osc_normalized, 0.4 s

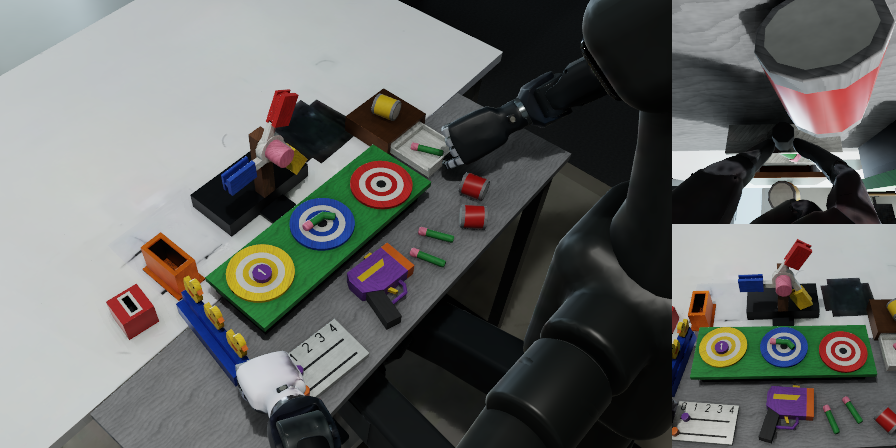R 450 -263 27, 66 1 -75, 0 100 1, 15, tips 12 101 167, 13 136 184, -2 93 119, -22 96 123, -41 100 123. L 329 282 7, -3 -25 -97, 89 -44 9, 0, tips 31 117 162, 31 142 169, 30 105 106, 50 108 102, 68 113 99. Camera -67 579 1036, 43 -45 -78, -72 -70 0

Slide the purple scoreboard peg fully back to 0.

[0.000, 0.000, 0.000, 0.000, 0.000, 0.000, 1.00, 0.000, 0.000, 0.000, 0.000, 0.000, 0.000, 0.000, 0.000, 0.000, 0.000, 0.000, 0.000, 0.000, 0.000, 0.000, 0.001, -0.022, 0.000, -0.004, -0.001, 0.000, 1.00, 0.000, 0.000, 0.000, 0.000, 0.000, 0.000, 0.000, 0.000, 0.000, 0.000, 0.000, 0.000, 0.000, 0.000, 0.000]
